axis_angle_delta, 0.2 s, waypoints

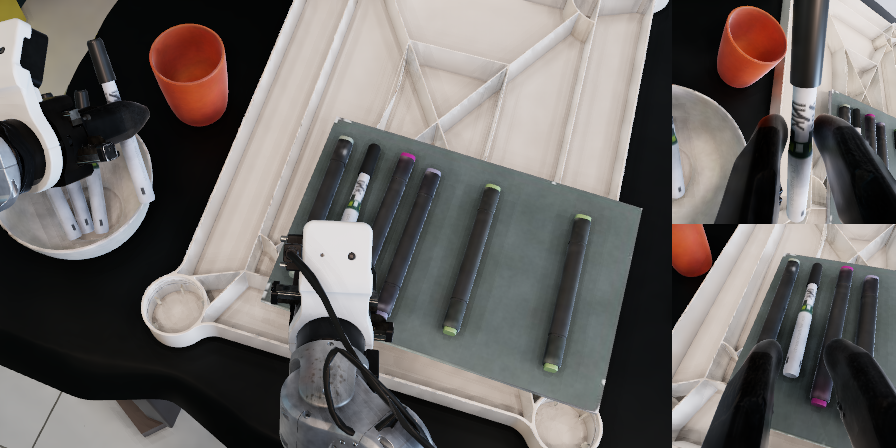R 314 102 113, 74 42 -52, 48 -88 -4, 22. L 303 301 168, 81 -4 -59, 31 -81 49, 13. Camera 92 -40 733, 36 23 -90, 54 -84 0

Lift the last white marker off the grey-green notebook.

right position: 1.2 1.6 -1.9; rotation: -0.38 0.62 -0.69 17.1
left position: -1.4 6.5 -4.1; rotation: 0.55 0.53 0.65 22.8; gripper: 0.0
